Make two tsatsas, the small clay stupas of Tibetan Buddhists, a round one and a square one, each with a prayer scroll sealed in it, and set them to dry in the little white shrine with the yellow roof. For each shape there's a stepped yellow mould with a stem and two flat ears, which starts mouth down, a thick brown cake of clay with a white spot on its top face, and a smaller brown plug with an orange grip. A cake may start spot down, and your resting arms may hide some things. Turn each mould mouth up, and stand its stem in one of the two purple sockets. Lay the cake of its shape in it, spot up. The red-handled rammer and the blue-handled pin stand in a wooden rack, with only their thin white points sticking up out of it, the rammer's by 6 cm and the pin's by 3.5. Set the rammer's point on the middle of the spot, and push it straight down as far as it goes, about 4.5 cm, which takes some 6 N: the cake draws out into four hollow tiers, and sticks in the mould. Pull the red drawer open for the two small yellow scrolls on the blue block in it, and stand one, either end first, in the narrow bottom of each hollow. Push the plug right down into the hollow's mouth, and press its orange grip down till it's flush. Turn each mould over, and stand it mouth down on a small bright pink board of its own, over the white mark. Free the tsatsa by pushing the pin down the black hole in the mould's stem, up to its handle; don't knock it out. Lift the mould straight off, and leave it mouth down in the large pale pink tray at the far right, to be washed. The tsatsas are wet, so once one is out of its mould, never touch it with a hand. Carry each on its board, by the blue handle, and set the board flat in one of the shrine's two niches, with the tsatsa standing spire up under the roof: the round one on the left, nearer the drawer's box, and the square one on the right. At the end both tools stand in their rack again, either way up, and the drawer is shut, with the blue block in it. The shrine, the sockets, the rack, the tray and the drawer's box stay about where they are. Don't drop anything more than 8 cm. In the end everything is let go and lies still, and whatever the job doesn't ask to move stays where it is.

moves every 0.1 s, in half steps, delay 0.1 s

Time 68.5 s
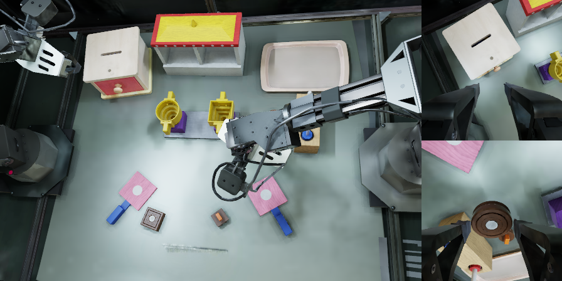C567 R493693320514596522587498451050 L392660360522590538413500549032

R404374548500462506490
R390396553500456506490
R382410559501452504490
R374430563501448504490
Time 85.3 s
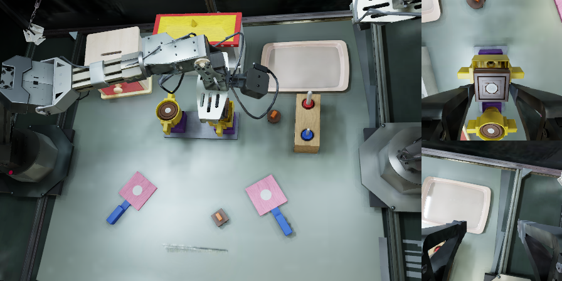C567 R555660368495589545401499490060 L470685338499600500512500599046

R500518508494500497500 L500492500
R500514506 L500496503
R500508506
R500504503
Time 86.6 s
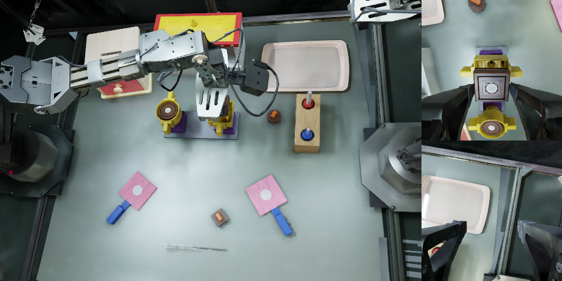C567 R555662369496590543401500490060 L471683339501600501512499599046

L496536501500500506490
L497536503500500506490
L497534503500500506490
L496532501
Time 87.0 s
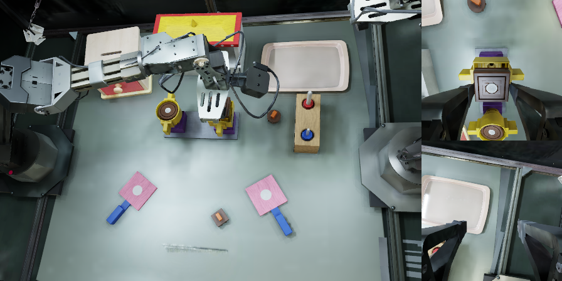C567 R555662369496590543401500490060 L471685339501600501513499599046

L496534501500500506490
L497532503500500506490
L499530501500500506490
L497526503500500506490
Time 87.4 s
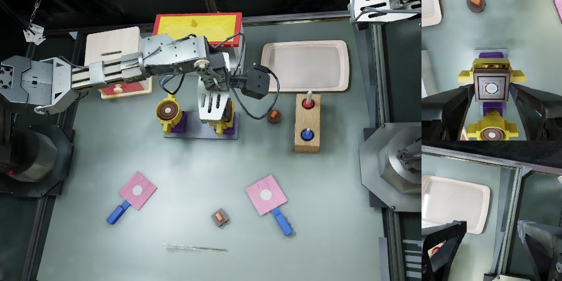C567 R555662369496590543401500490060 L471686339501600501513499599046

L497524503
L497524503
L497524500
L496518501
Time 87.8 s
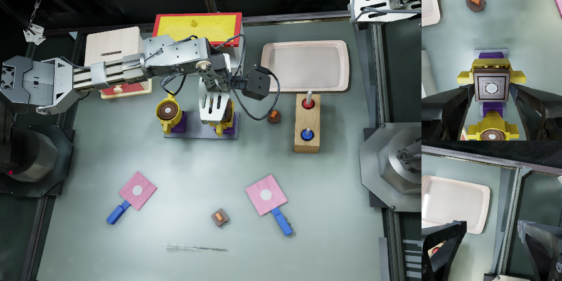C567 R555662369496590543401500490060 L471688339500600501513499599046

L497512500
L499506501
L499504501
hold
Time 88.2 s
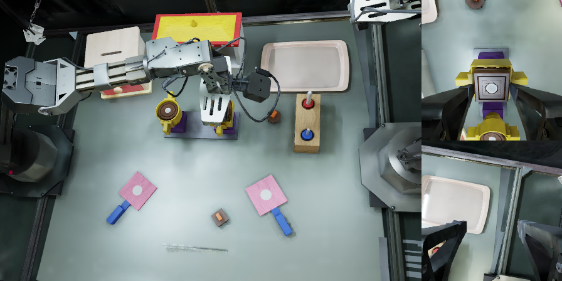C567 R555662369496590543401500490060 L471689339499600501513499599046

hold
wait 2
L500500500500498500514
L500498500500500500511
L500498500500500500508
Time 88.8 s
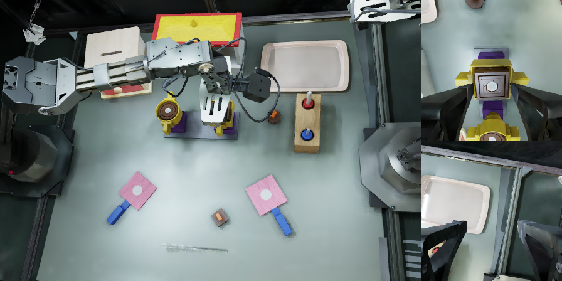C567 R555662369496590543401500490060 L471689339499600501513499599056

hold
hold
hold
R482496487493486498494 L504492501
R464490474486472497494 L506486500500500497500
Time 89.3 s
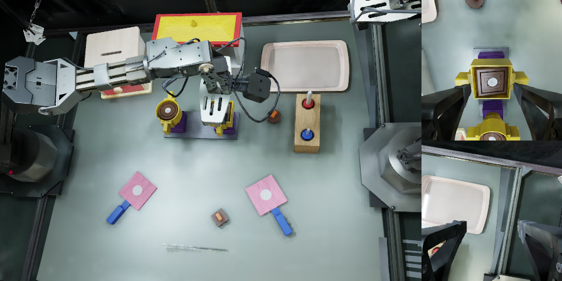C567 R555662368496591541401500489058 L471690339498600501513500599056

R434492455479454495488 L510474502
R415492443475442494491 L507466502
R405502436473436490489 L503454500500500497500
R402510433473434490492 L500446500500500500500
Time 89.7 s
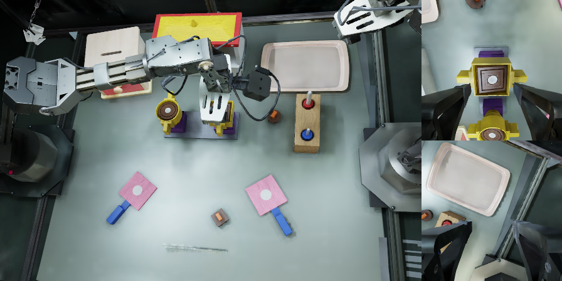C567 R543664359490597524409501459044 L471686339498600501513500599056

R405524433475434485491 L480432494506494492500
R408532433476434484494 L462424487512490480500
R423554444480440483500 L426412469516488462500
R437572455483444483500 L396412453521490452500
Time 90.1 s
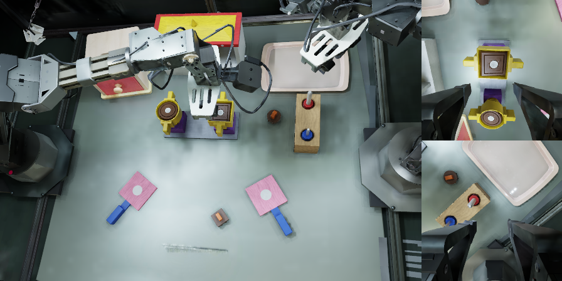C567 R528671348496600505432501427036 L464676338506600507506493600056

R462574475490466490500 L376426444518496441500
R485572487496484496500 L368446444514500437500
R497542494 L365464447507506432500
R499518496 L368476447503510428500
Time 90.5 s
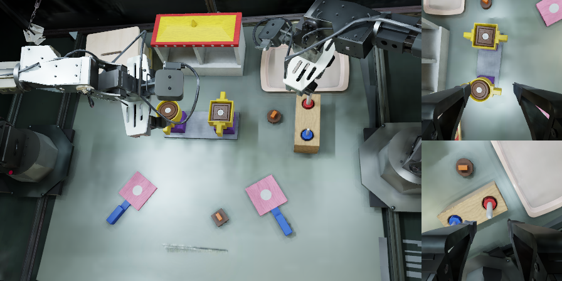C567 R523683345500600501442500419035 L441664329542590515499484599056

R500504494 L378484451496514426500
R500500494 L386492451490518426500
R500500494 L399500456483520430500
R501498496 L406504457481522432500
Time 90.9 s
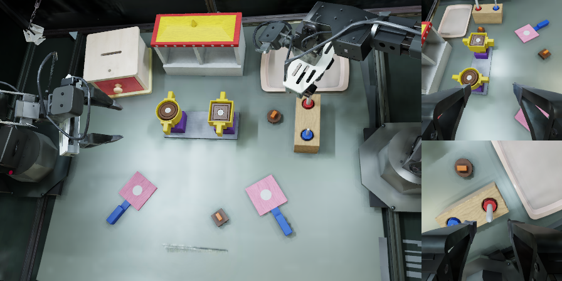C567 R523684345500600501442500418035 L419660321579561506501490600056

R500498497 L428506463483518445500
L448510469485516456500
L473514481493510476500
L490514490497506491500
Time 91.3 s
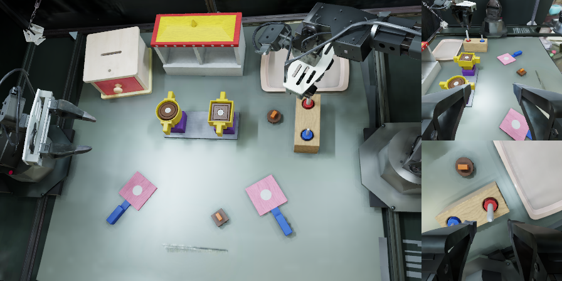C567 R523684345500600501443500418035 L409659316594533493507500600056

L500514494
L503514494
L504514496
L506514497
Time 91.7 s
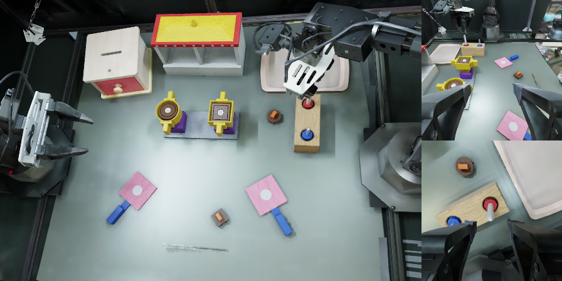C567 R523684345500600501443500418035 L408659316595531492508500600056

L504514499
L503508500
L501504499
hold
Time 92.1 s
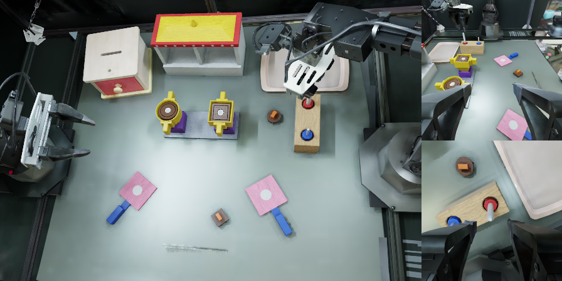C567 R523684345500600501443500418035 L409661315594533492509500600056

hold
hold
hold
R499506499
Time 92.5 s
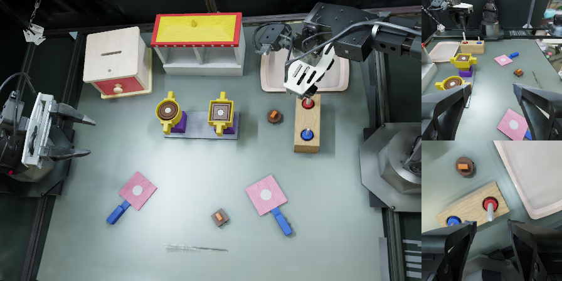C567 R523684345500600501443500418035 L409661315594533492509500600056

R500514500
R499524501
R500528500
R500524500
R500522500
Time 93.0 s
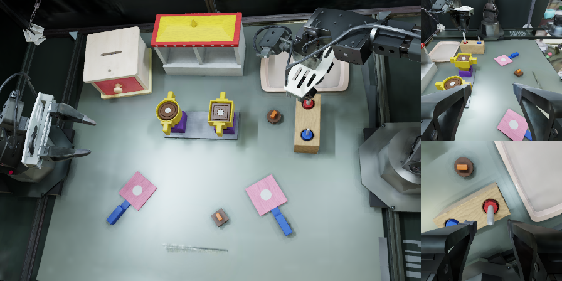C567 R523687345499600501443500418035 L409661315594533492509500600056

R500522500
R500522500
R500522500
R500520500
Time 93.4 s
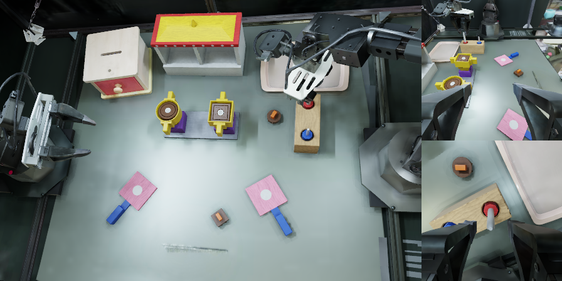C567 R523690345499600501443500418035 L409661316594533492509500600056

R500518500
R500514500
R500510500
R500506500
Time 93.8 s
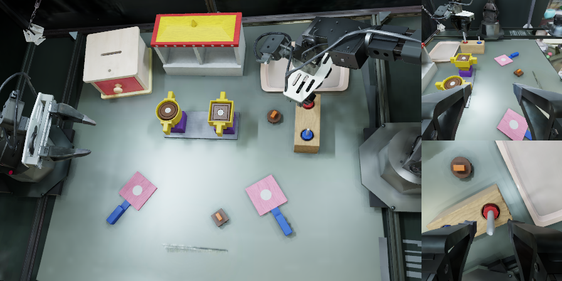C567 R523692345499600501443500418035 L409661316594533492509500600056

R501506499
R500504500
R500504500
hold
R500502500500500500465
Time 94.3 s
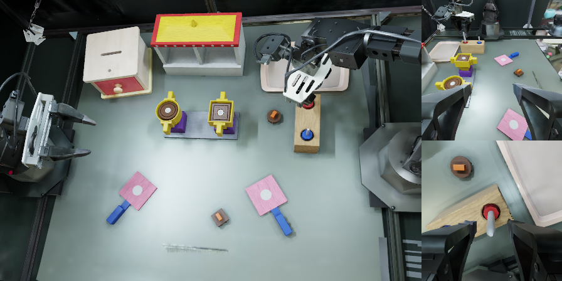C567 R523692345499600501444500417035 L409661316594533492509500600056

R500502500500500500465
R500500500500500500480
R501500501500500500492
R501500501500500500492
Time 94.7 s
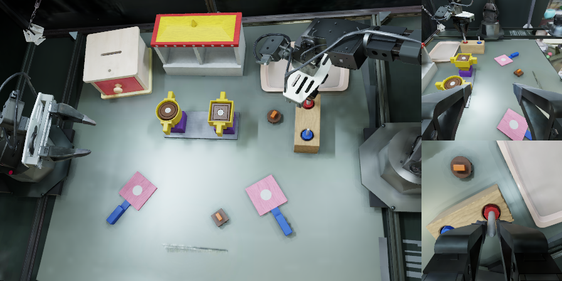C567 R523692345499600501444500417010 L409661316594533492509500600056

R500500500500500500492
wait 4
R496490504501500501492 L503496500484494504500
R493484507503500503492 L506494500470488507500
R493480507 L510492502452480510500
R493476507 L513486502440476513500
R490472507504500504492 L514486503433472514500
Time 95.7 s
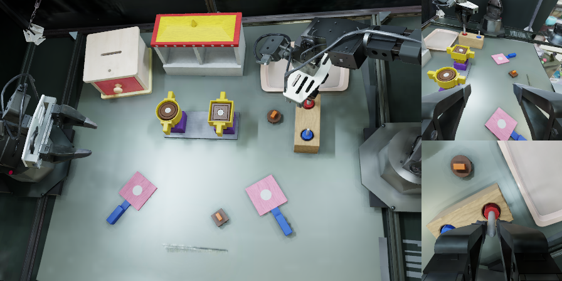C567 R523692344500600500444500417010 L409661315592538492499525597056

R491470506504500504492 L515486505432470516500
R491468508504500504492 L515488505432470516500
R493464507 L515488505432468516500
R493462507 L517490503432466516500
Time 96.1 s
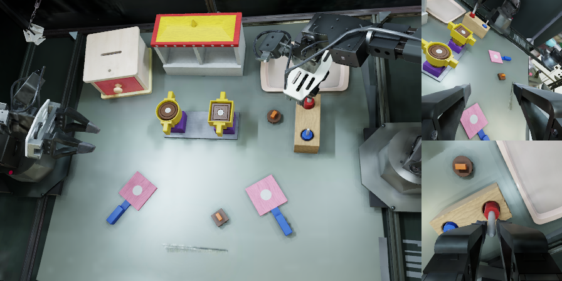C567 R523689345500600500444500417010 L411661315589545491477561576056

R491460506 L516490502435468516500
R493456504 L516488502437468516496
R496456504501500504492 L515488505435466516500
R497454503501500501492 L517490503437466516500
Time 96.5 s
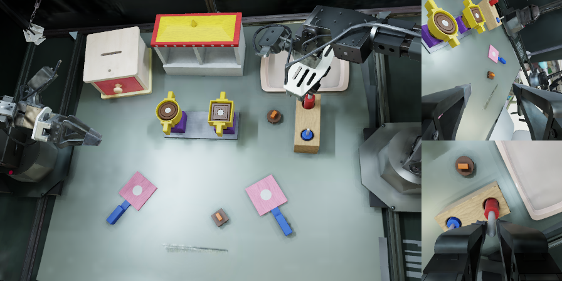C567 R523684344500600500444500417010 L413662314585551489456581539053

R497452503500500500492 L517492503437464516500
R497454503 L517492503437466516500
R496456504 L517492503437466516500
R484458501512498519492 L518490505437464516500
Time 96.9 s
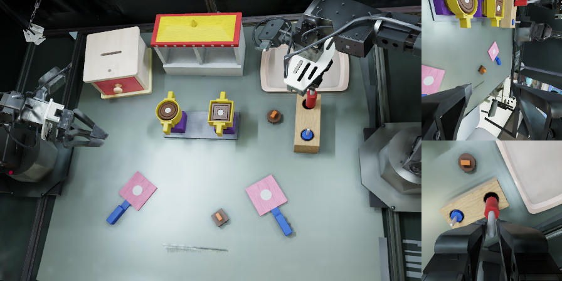C567 R524678344502600499444500417010 L415662314581557487442581495053

R475460497522494531492 L517490500437464516500
R456460487533486546492 L518490502437464516500
R447468474536480554492 L517492503439464515500
R435470468537476561492 L518492505437462516500
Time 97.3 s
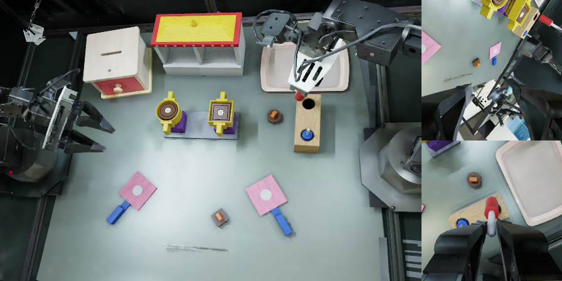C567 R518672342478596515450502414010 L417663314578561482439564452053

R430472465536476563492 L518492502437462516500
R420474458531474564492 L520490500437464516500
R413474453529474564492 L520490500437464516500
R403476446523472567492 L521490502437464516500
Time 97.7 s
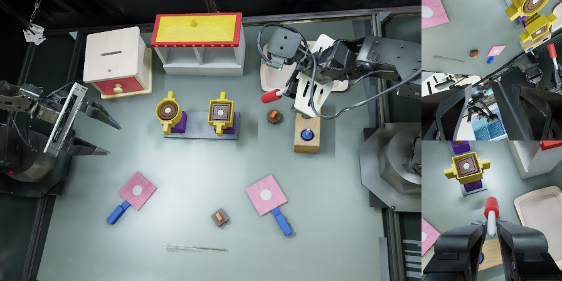C567 R505668336440576526463503407010 L420664314575562476449531420053

R395476440520470567492 L520492500436464517500
R384476434517472570492 L521490502436464517500
R377480427514472570492 L524490502437464519500
R371482421512472570492 L524490502437464519500
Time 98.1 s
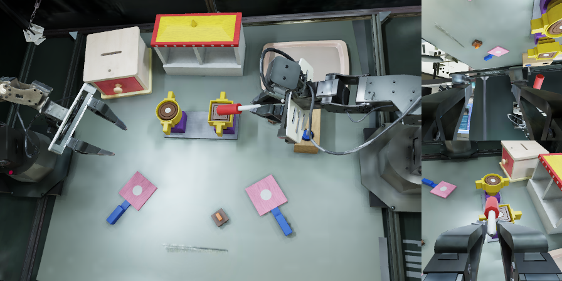C567 R485665324411542518481503402010 L423665313572562469467492406053

R374484424504476571492 L525490500436464520500
R401486440502482562492 L534488501442468517500
R427486451502486554492 L544488499449474513500
R459490472501492533492 L558486497469484505500
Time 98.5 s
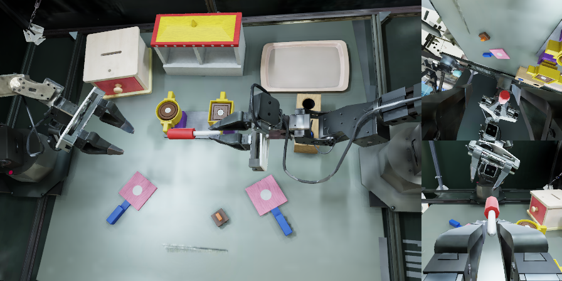C567 R466664313401507508492501400010 L428666313571560463489457410053

R480484486498496518492 L568484498484492501500
R490484496497498508492 L550482497493496498500
R493482496498498507492 L524482496496498496500
R492482497 L510482499496498496500
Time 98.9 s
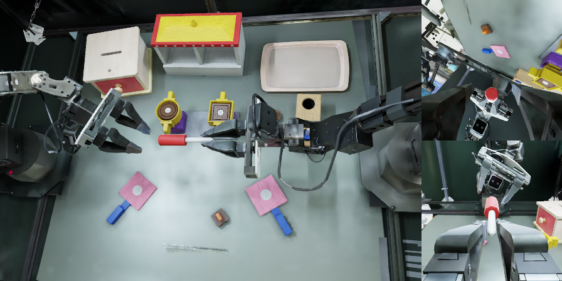C567 R465664312400502506494500400010 L436666313571560462493452412053

R493484498 L506482497
R496490499 L504484499
R497492497 L504482499
L503486497
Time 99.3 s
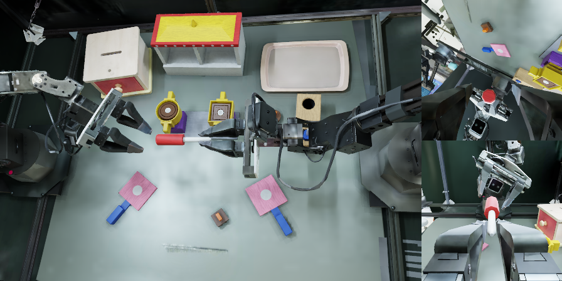C567 R464663312400500506494500400010 L436666313571559462493451413053

L501488499
L501494499
L500494500
hold
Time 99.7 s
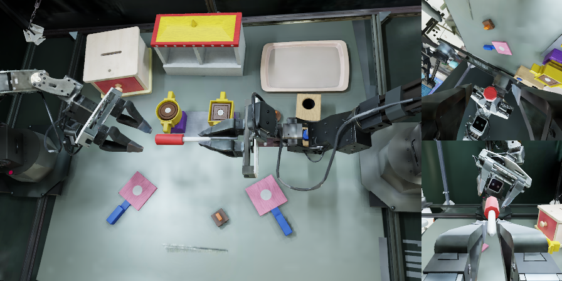C567 R464663312400500506494500400010 L437664313572558462493451413053

hold
hold
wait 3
L507500499500500503500
L514500497500498506500
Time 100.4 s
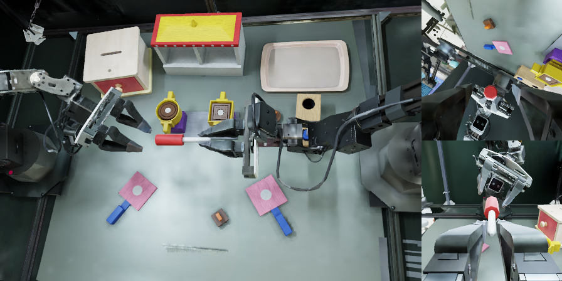C567 R464663312400500506494500400010 L437664313572558462493451413053

L526502495
L531504495
L528504498
L524504499
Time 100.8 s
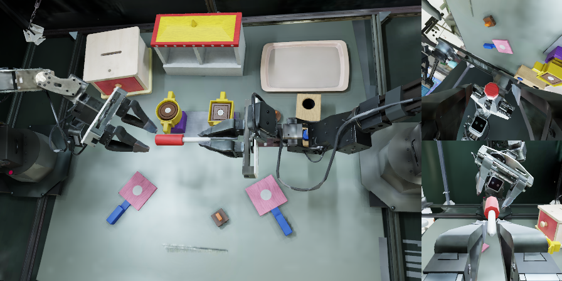C567 R464663312400500506494500400010 L441663312571559462494451413053

L521504499
L521504499
L518504499
L517504497
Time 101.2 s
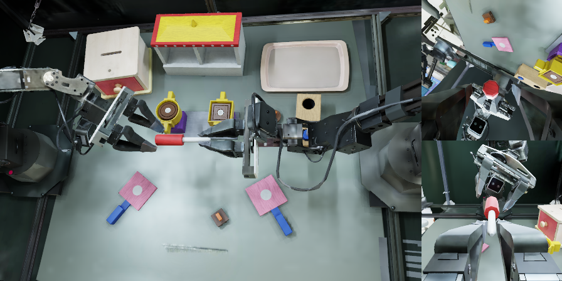C567 R464663312400500506494500400010 L445663312571559462495451413053

L517504497
L516504499
L510504499
L504502499
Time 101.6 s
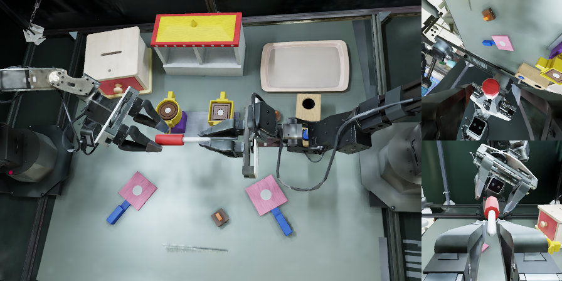C567 R464663312400500506494500400010 L447664312571559462495451413053

hold
hold
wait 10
L500500500500500500460
L501500501500500500460
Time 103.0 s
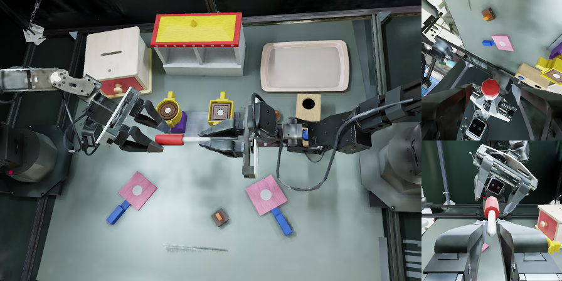C567 R464663312400500506494500400010 L447664312571559462495451413039

L500500500500500500472
L500500500500500500488
L501500501500500500489
L500502500500500500489
